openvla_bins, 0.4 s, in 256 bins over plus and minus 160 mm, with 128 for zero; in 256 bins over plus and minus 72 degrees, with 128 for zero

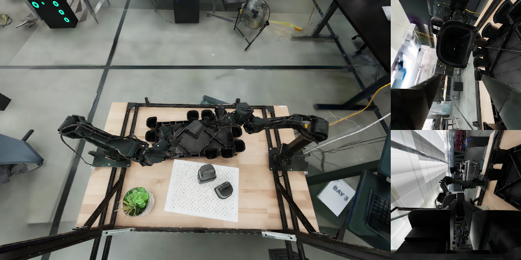R 31 -30 749, -99 10 -9, -4 44 90, 11. L -74 11 734, 64 -58 50, 2 67 75, 79. Camera 941, 0 -43 -90

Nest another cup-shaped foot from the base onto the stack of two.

155 162 65 162 120 109 0 92 110 171 90 130 94 254
